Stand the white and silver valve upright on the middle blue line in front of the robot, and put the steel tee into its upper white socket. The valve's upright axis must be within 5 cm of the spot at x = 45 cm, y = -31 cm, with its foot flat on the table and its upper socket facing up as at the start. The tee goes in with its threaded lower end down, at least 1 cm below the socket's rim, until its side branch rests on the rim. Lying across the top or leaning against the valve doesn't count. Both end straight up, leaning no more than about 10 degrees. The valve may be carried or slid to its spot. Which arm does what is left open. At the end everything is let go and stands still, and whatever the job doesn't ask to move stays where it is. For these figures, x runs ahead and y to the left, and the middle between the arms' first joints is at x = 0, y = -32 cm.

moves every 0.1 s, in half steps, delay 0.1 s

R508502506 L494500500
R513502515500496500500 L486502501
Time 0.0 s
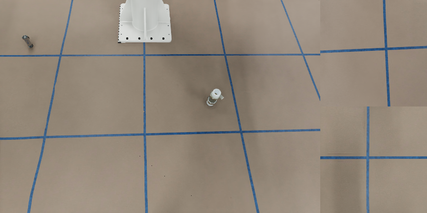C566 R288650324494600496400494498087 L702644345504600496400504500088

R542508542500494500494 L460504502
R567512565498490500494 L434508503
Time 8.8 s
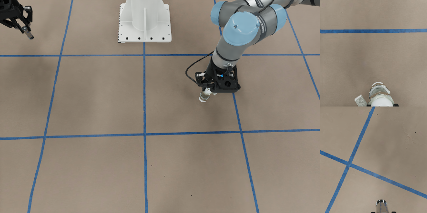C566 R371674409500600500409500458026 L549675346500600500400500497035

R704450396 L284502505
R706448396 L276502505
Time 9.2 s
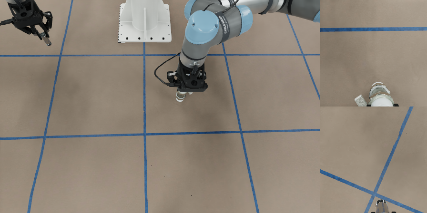C566 R396669397500600500409500458026 L523675346500600500400500497035

R708446396 L310524506
R708448394 L342542506
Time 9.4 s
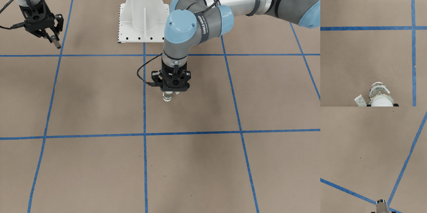C566 R408665390500600500409500458026 L510675346500600500400500497035

R696452402 L390546506
R684454409 L430546505
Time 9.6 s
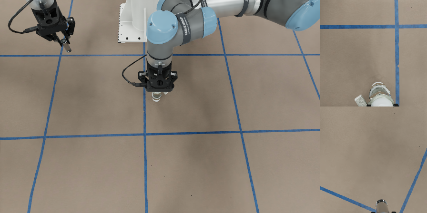C566 R420663384500600500409500458026 L501677346500600500400500497035

R645464428 L460540504
R608472446 L480534503
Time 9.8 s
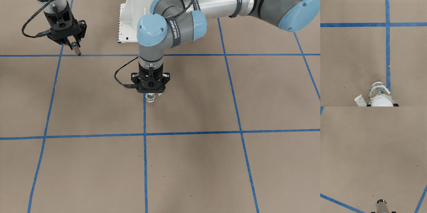C566 R431660379500600500409500458026 L497680347500600500400500497035

R569482465 L490526502
R541490480 L494522502
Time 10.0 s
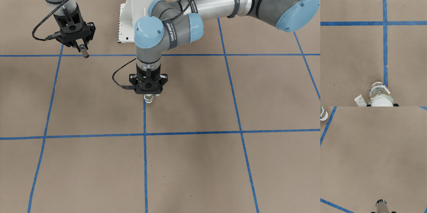C566 R437659376500600500409500458026 L496682347500600500400500497035

R522494489 L496516502
R510498494 L498512502
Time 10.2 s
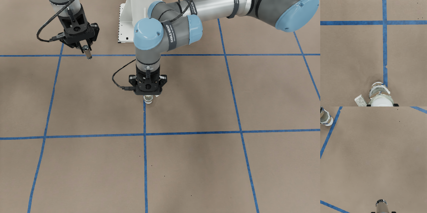C566 R439658375500600500409500458026 L496683347500600500400500497035

R506498496 L498508504
L498506504
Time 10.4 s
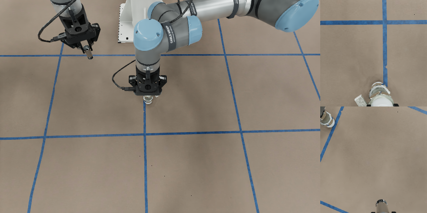C566 R439658375500600500409500458026 L496683347500600500400500497035

L500504504
hold
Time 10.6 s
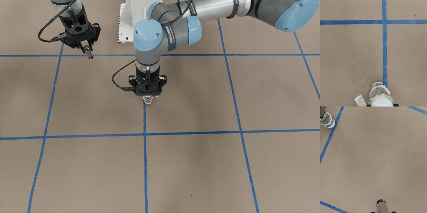C566 R440658375500600500409500458026 L496684347500600500400500497035

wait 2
L500502502500500500530
L500500502500500500531
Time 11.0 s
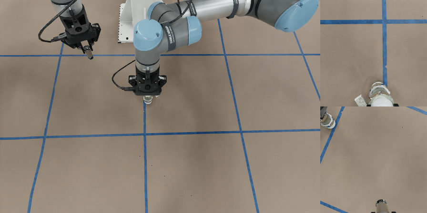C566 R440658375500600500409500458026 L496684347500600500400500497035

L500500500500500500530
L500500500500500500531
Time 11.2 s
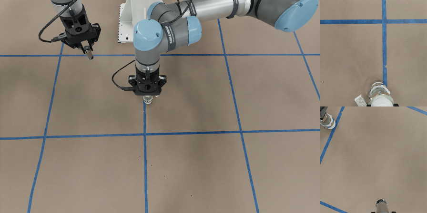C566 R440658375500600500409500458026 L496684347500600500400500497035

L500500500500500500530
L500500500500500500514
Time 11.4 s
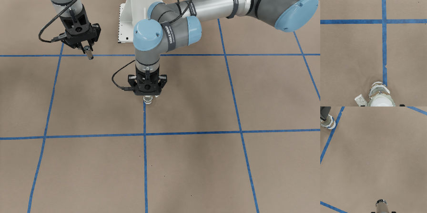C566 R440658375500600500409500458026 L496684347500600500400500497065

L500488500
L502478500
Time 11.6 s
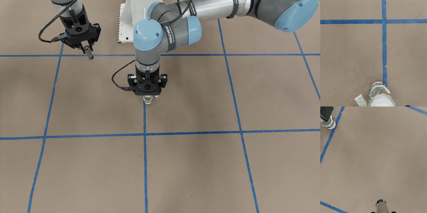C566 R440658375500600500409500458026 L496684347500600500400500497065

R504500498 L510436500
R510500496 L518396501
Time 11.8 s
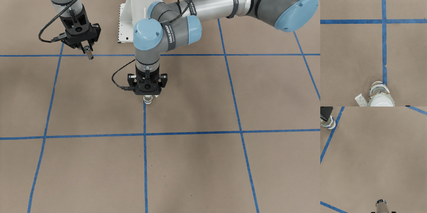C566 R440658375500600500409500458026 L496682347500600500400500497065

R531500485 L572386501
R549500476 L622390503
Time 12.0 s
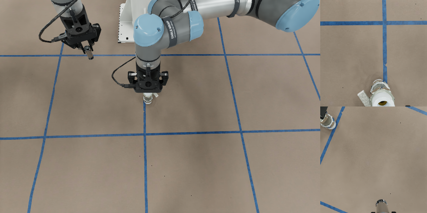C566 R441658374500600500409500458026 L497676347500600500400500497065

R580500459 L672412505
R604500448 L706432506
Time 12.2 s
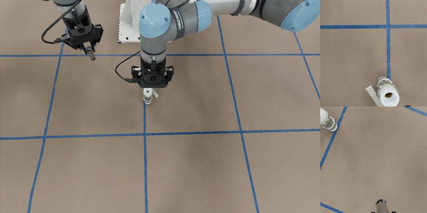C566 R444658373500600500409500458026 L505669347500600500400500497065

R627500435 L724446507
R643500430 L734452507
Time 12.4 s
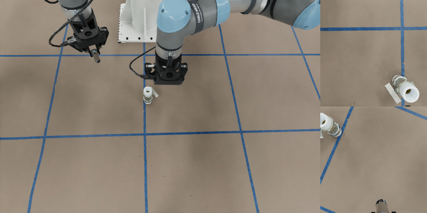C566 R450658369500600500409500458026 L518666348500600500400500497065

R653500424 L738456507
R657498422 L740458510
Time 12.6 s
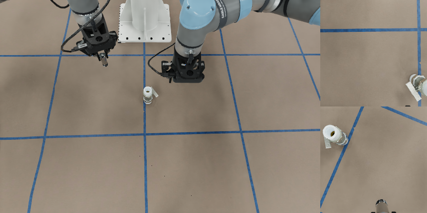C566 R459658365500600500409500458026 L532663348500600500400500497065

R659498420 L726460509
R661498420 L712462508
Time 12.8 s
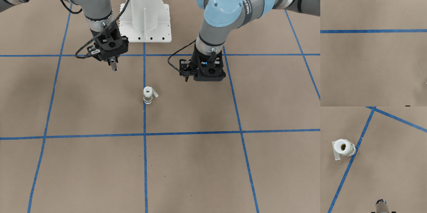C566 R468658360500600500409500458026 L546661348500600500400500497065

R657498422 L666470507
R655498424 L626478505
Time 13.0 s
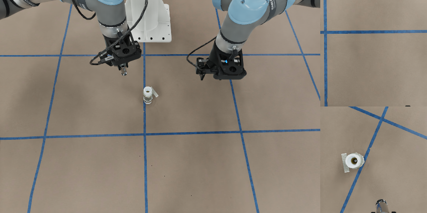C566 R478658356500600500409500458026 L558659349500600500400500497065

R629514437 L580486503
R606528448 L548490502
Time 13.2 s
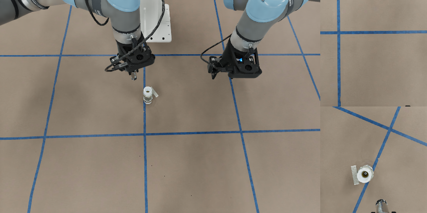C566 R487659351500600500409500458026 L565657349500600500400500497065

R571534465 L526494501
R545534478 L514496501
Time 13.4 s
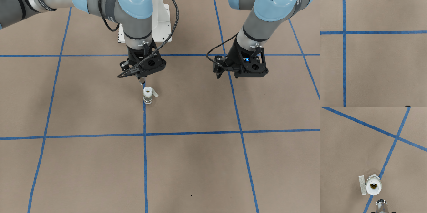C566 R493660348500600500409500458026 L567657349500600500400500497065

R524524489 L508498500
R514516497 L504498500
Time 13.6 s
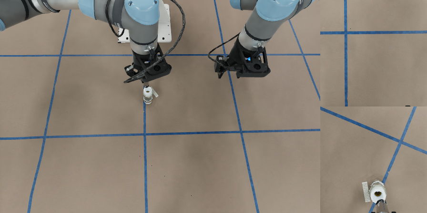C566 R495662347500600500409500458026 L568657349500600500400500497065

R508508500
R506504500
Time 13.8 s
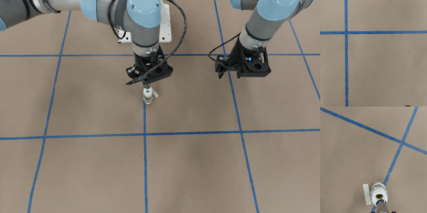C566 R495663346500600500409500458026 L568657349500600500400500497065

R504502502
R504502502
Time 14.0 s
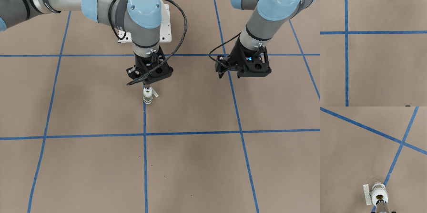C566 R496664347500600500409500458026 L568657349500600500400500497065

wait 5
R502504502
R500508500
R498514500
R496520500
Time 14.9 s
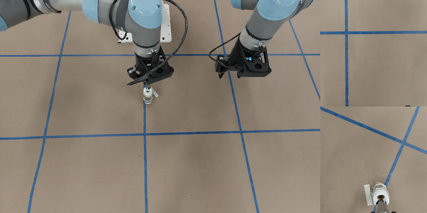C566 R496664347500600500409500458026 L568657349500600500400500497065

R496524500
R494526500
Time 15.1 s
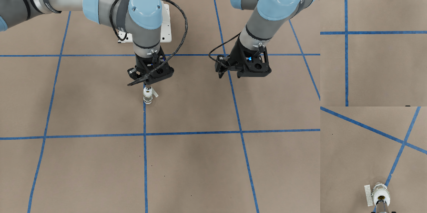C566 R496665347500600500409500458026 L568657349500600500400500497065

R496524500
R496522500
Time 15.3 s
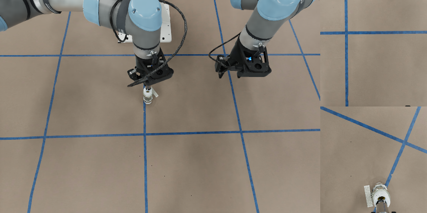C566 R496667347500600500409500458026 L568657349500600500400500497065

R496518500
R496516500
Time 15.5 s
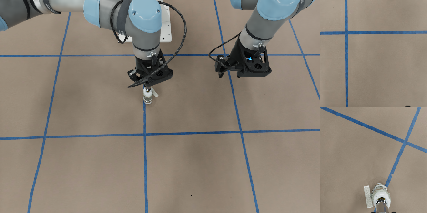C566 R496668347500600500409500458026 L568657349500600500400500497065

R496514500
R496512500
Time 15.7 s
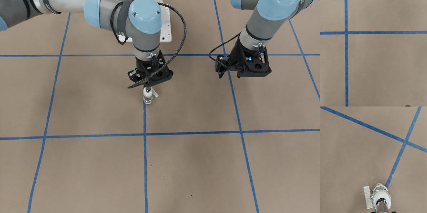C566 R496668347500600500409500458026 L568657349500600500400500497065

R496512500
R496510500
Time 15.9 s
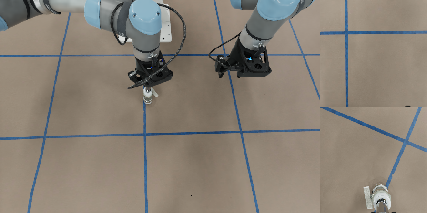C566 R496669347500600500409500458026 L568657349500600500400500497065

R496510500
R498510498
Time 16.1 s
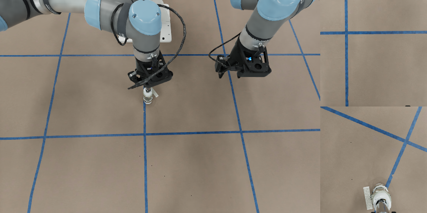C566 R496669347500600500409500458026 L568657349500600500400500497065

R498508498
R498508498
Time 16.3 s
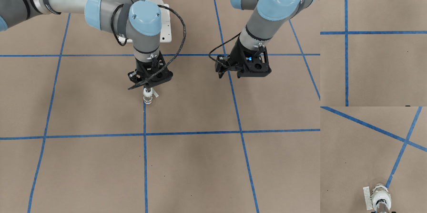C566 R496670347500600500409500458026 L568657349500600500400500497065

R496506500
R496504500
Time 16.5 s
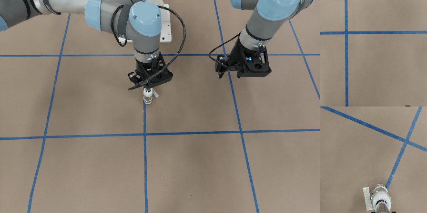C566 R496670347500600500409500458026 L568657349500600500400500497065

R496502500
R496502500
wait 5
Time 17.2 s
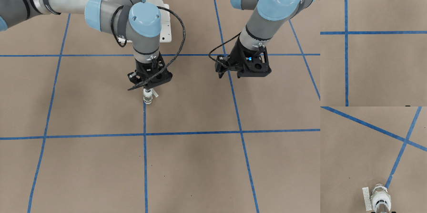C566 R496671347500600500409500458026 L568657349500600500400500497065

hold
R500502500
R502506498
R502510498
R502514498
R500518500
R500520500
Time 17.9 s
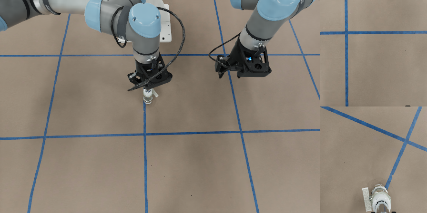C566 R496672347500600500409500458026 L568657349500600500400500497065

R500520502
R500520500
